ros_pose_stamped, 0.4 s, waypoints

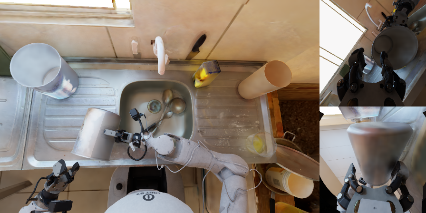R 333 165 96, 24 95 -19, -7 -18 -98, 115. L 210 300 140, 78 -58 25, -17 -58 -79, 43. Camera 284 9 866, 21 -8 -97, -2 -100 8
right_pose: {position: {x: 0.3326, y: 0.1648, z: 0.0960}, orientation: {x: -0.765, y: 0.105, z: -0.072, w: 0.632}}
right_gripper: {position: 0.1146}
left_pose: {position: {x: 0.2097, y: 0.3001, z: 0.1401}, orientation: {x: -0.425, y: 0.439, z: -0.781, w: 0.128}}
left_gripper: {position: 0.0427}

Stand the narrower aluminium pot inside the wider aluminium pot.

right_pose: {position: {x: 0.3324, y: 0.1648, z: 0.0960}, orientation: {x: -0.764, y: 0.104, z: -0.072, w: 0.632}}
right_gripper: {position: 0.1142}
left_pose: {position: {x: 0.2470, y: 0.2876, z: 0.1394}, orientation: {x: -0.424, y: 0.440, z: -0.781, w: 0.127}}
left_gripper: {position: 0.0420}
